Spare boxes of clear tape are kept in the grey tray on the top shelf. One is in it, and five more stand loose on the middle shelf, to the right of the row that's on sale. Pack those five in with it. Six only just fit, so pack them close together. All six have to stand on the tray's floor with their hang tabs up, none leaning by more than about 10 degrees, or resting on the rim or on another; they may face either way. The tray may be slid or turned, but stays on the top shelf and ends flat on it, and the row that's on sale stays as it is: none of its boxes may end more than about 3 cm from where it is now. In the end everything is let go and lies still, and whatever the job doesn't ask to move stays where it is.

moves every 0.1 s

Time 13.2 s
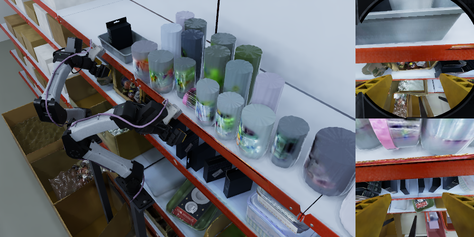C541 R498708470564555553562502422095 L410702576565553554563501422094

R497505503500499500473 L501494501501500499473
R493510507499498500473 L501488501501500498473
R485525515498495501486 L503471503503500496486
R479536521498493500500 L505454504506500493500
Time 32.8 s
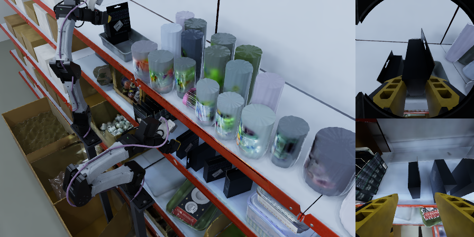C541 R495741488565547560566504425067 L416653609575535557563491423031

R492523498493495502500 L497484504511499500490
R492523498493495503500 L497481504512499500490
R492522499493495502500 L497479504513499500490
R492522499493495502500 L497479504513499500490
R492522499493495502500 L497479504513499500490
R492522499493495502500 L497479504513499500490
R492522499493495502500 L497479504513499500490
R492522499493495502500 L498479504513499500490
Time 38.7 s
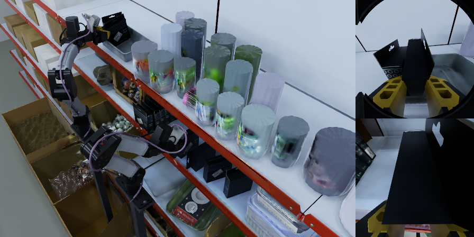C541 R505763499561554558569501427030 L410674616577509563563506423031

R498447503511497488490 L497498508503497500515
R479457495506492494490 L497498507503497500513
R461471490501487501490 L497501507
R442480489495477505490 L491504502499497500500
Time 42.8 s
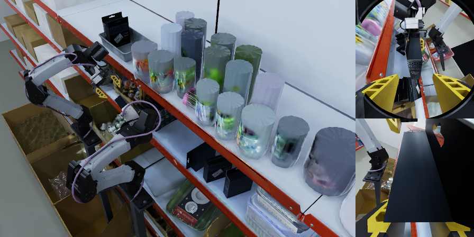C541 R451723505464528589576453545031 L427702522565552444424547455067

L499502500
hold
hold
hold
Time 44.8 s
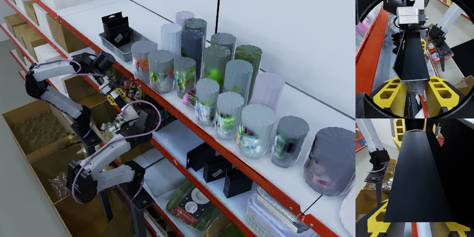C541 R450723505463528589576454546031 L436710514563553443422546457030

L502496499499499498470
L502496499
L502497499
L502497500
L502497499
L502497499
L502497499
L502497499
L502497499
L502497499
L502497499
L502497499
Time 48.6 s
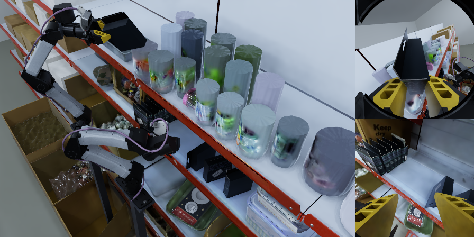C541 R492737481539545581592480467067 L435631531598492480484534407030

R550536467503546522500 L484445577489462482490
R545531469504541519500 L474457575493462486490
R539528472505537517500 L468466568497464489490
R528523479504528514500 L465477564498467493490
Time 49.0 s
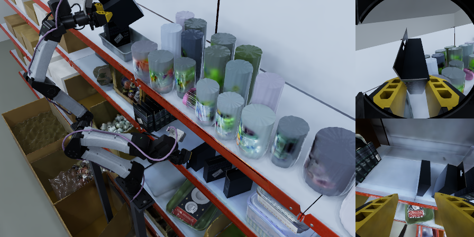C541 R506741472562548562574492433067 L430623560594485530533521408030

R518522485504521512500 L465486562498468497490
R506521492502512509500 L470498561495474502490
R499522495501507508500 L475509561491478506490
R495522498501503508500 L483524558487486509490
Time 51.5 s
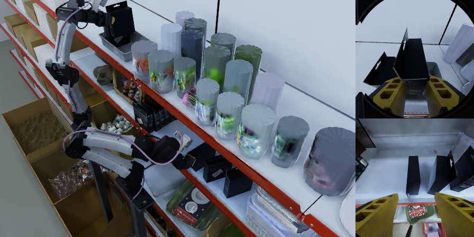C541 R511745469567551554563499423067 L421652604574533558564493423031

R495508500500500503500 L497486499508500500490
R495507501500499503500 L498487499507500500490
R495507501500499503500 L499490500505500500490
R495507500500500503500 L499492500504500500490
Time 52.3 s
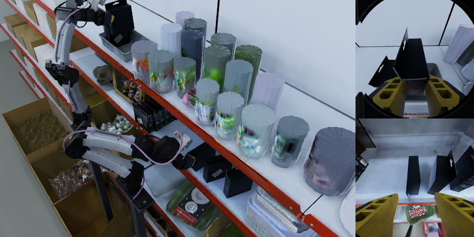C541 R510745469567551554563499423067 L421649603574531560563498422031

R495507501500499503500 L499498502
R495507501500499503500 L499498502
R496506501 L499498502
R496506500 L499498502
R496506500 L500498502
R496506500 L500498502
R496506501 L500498502
R496506501 L500498502
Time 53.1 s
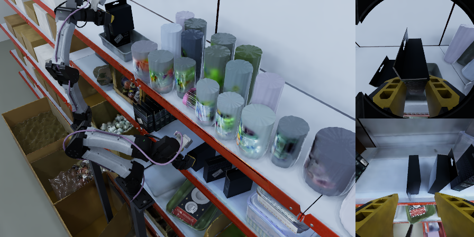C541 R510745469567551554563499423067 L421649603574531560563498423031

R496506501 L500498502
R496505500 L500498502
R497505500 L500498502
R497505500 L500498502
R497505501 L501498501
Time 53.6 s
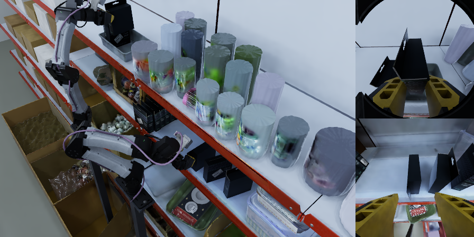C541 R510746469566551554563500423067 L421649604574530560563499423031

R497505501
R497505501
R497504500
R497504500
R500510503499500502493 L500501502502500498490
R502515506499500503493 L500504505504500497490
R507525510498501503500 L499509507505500496490
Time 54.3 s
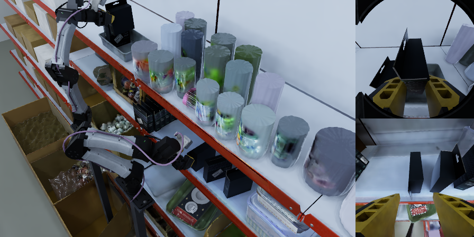C541 R509749470564554555564501424061 L421651605574529561564499423031

R513531512498502502500 L498508505507500495490
R518529513498503500500 L498506503509501494490
R523523512499505498500 L499506501510501493490
R528513512500505495500 L499509499510501494490
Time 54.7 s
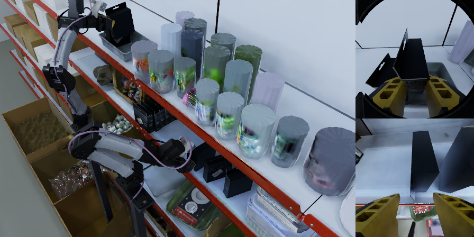C541 R511762476559560554565505424061 L420657607574524562564501423031

R530508512500505493500 L499511498510501494490
R528503510501504492500 L499515497510500495490
R524499509501503492500 L499519496509500495490
R518494505501503492500 L499521496507500496490
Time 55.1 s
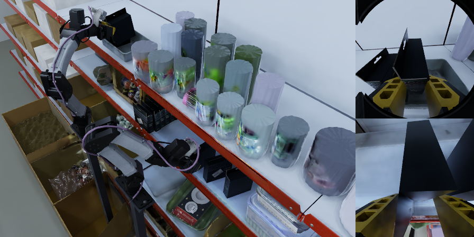C541 R517766479560560552563503423061 L420666607575517564564504423031

R512493503501502494500 L499521498506500497490
R508493500501502495460 L495515504505500497490
R506496499501501497460 L491510509503500498490
R504498499500501498460 L489506511502500498490
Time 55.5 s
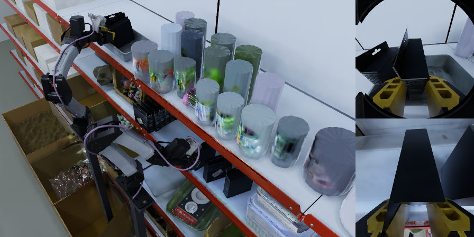C541 R519765479563558552563502422031 L417672608575514565565506424031

R504498499500500498470 L491507509
R504498499500500498470 L495513507
R504498499500500498470 L496516506
R507483502503499494490 L497514505
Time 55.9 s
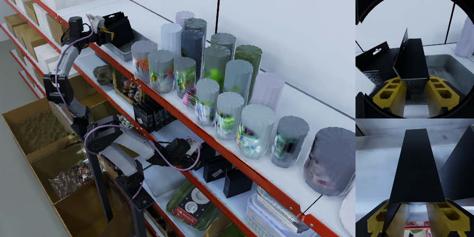C541 R519765479563558552563502422031 L416673610577511563563506423031

R511469503504499489490 L496511504
R507456501506499487490 L496508503499498500514
R504445499508498485490 L496508502499498500514
R486454495510499494490 L497508502499498500513
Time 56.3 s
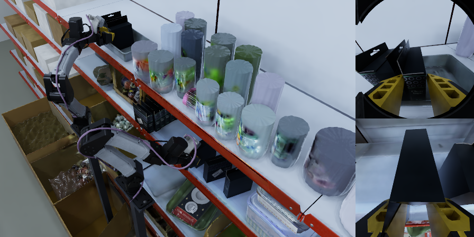C541 R519758478568551553562500421031 L416672610577509563563508423043

R469468493511500505490 L497511502497498500500
R453482498513500517490 L492514497495498500500
R444490503515501525490 L487515493493498501500
R438489511517501533490 L482513485493499501500
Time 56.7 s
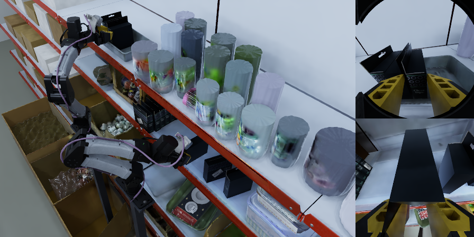C541 R507752476564552557558515420031 L413670610576507565564511424044

R434484516519503538490 L482512479493501501500
R434475521519504543490 L489512463494505501523
R433470523518505546490 L498512449496509502523
R438466521516508548490 L513517439497515503513
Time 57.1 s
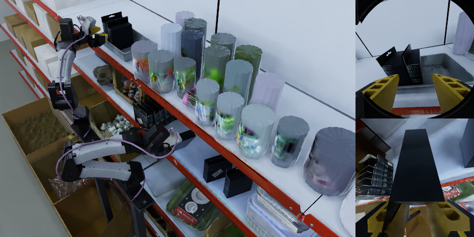C541 R487743483543562566545549425031 L409668599577505564563517424066

R444464518513510547490 L523524437498518504500
R454465516510514546490 L534537438497523505500
R460465515508515544490 L541544437498526506500
R466464516506517542490 L542550436499529507500
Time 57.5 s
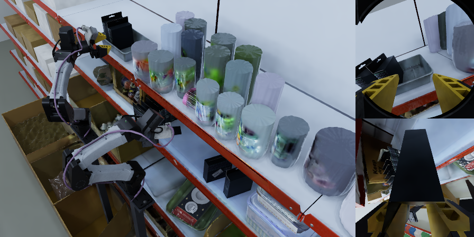C541 R471733490517569571513569429031 L420671576591503542540529413067

R469463518505518540490 L538551436501528507500
R471462520503518539490 L530551439503526507500
R471462521502518538490 L525552442505525507500
R476465519501518534490 L520551447507523507500
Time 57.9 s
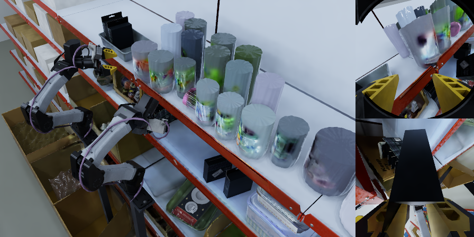C541 R460722497497571570477568430031 L430683551600504504502540408067

R478469517500516530490 L517552450508522507500
R485476512500514522490 L514552453509520507500
R490480509500511516490 L513554455510519507500
R496485505501508509490 L511555457510518508500
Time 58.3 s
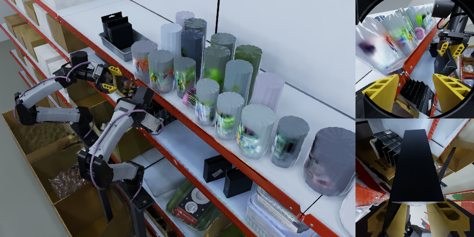C541 R454717500488571569455558433031 L434695529595508470471549418067

R500487503502505504490 L509556458511516508500
R501489502503503500490 L506550466511512507500
R501489502503501499490 L504546471511509506500
R501489502503500498490 L503536485508503505500
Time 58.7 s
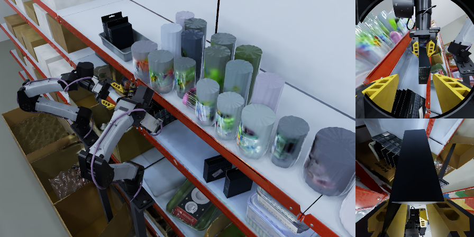C541 R454717500487571569450556434031 L434707515586514451453556432067

R502488502504500498490 L503530492507500505500
R502488502504500497490 L503524500504498505500
R502488503504500497490 L503520503503497505500
R501488503504499497490 L502521504502497506500
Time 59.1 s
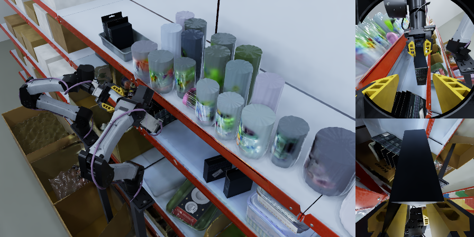C541 R454717500488571569450555434031 L435708513586515451453560435067

R501488503504500497490 L501521503501497506500
R501488503504499497490 L501521503501497507500
R501488503504499498490 L501521502501498507500
R502488503504499497490 L500521502501498507500
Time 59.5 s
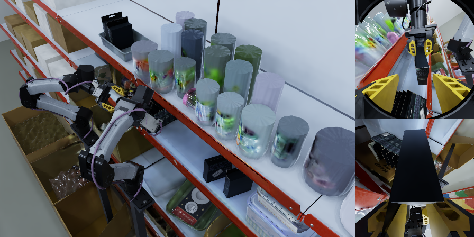C541 R454717500488572569450555433031 L435708513586514452454560435067

R502488503504499497490 L500521502501498507500
R501488503504499497490 L500521502501498507500
R502488503504499497490 L500521501501499507500
R502488502504499497490 L500521501501499507500
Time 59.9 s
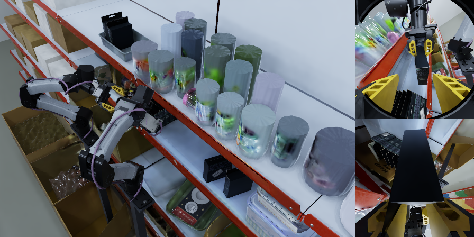C541 R454718500488572569450555433031 L435708513587514452454560435067

R502488503504499497490 L500521501501499507500
R501488503504499497490 L500521502501498507500
R500500500500500500490 L500500500500500500500
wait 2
L499505500
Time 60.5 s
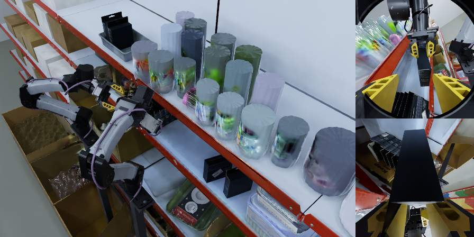C541 R454718500487572568449555433031 L435706513587512452456561435067

L499508500500500504500
L499508500500500504500
L499508500500500504500
L499506500500500503500
L500502500500500501500
L500500500500500500500
hold
L500503500
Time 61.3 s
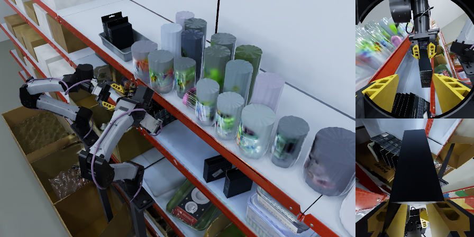C541 R454718500487572568449554433031 L435705513587510452457562434067

L500505500
L500506500
L499506500500500503500
L499507500500500503500
L499507500500500503500
L499507500500500503500
L499507500500500503500
L499507500500500503500
L499507500500500503500
L500507500500500503500
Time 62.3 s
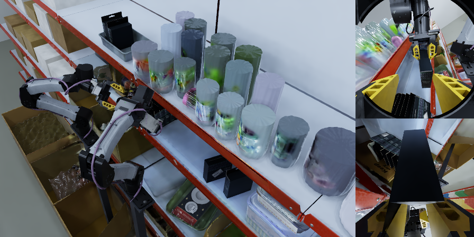C541 R454718500487572568450555433031 L435705513587509452457562435067

L500506500
L500505500
L500504500
L500504500
L500504500
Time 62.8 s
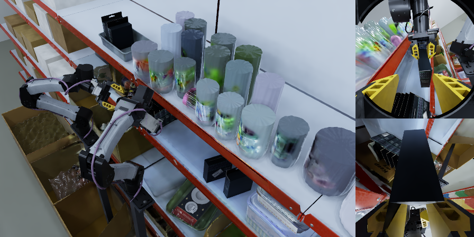C541 R454718500487572569450555433031 L435706513587510452457562435067

L500503500
L500503500
L500502500
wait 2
L503506499499500502500
L506512498499501503500
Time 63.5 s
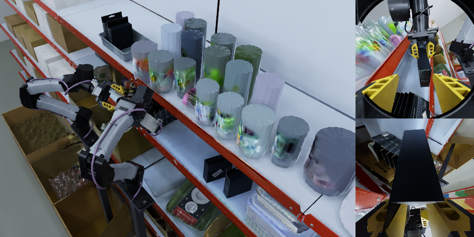C541 R454718500487572569450555433031 L435706513587511452456562435067

L512520495497501505500
L517528493496501506500
L521527491495501506500
L522521490495501504500
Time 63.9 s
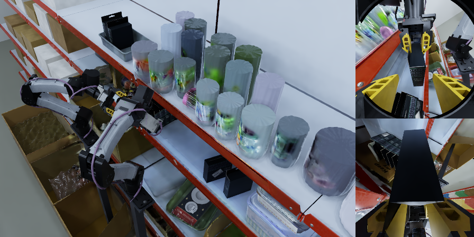C541 R454718500487572569450555433031 L439716511584518450449556435067

L522512490496499501500
L522507490496499498500
L519502492497498497500
L518499494497497496500
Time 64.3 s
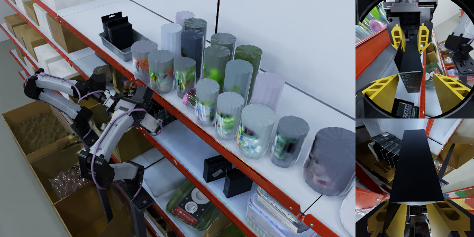C541 R454718500487572569450555433031 L445720507583520448446553435067

L512495497498497496500
L508495500498497496500
L505496502498497497460
L503497502498498498460
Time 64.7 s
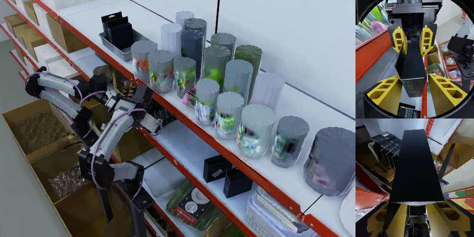C541 R454718500487572568450555433031 L447719506584518449448554434041

L502499502499498498460
L502500501499499499467
L502501501499499499469
L502501501499499499469
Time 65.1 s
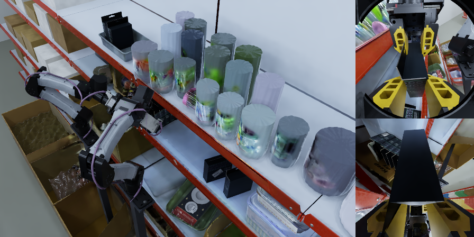C541 R454718500487572568450555433031 L447719507584518449448554433031

L502500500499499499469
hold
hold
hold
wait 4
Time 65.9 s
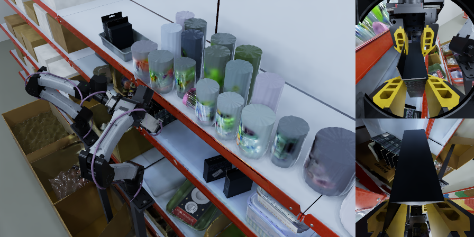C541 R454718500488572568450555433031 L447719507584517449449554433031

hold
R499499501500500501538
R499499501500500501538
R499500500500500500531
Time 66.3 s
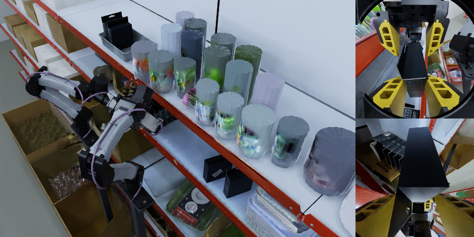C541 R455717501488571570450557434067 L448722507584519450448552432031

R498502498 L499494500
R498503496 L498492500500500497490
R498504495497500501500 L499492500500500497490
R498505495497500501500 L499493500500500497490
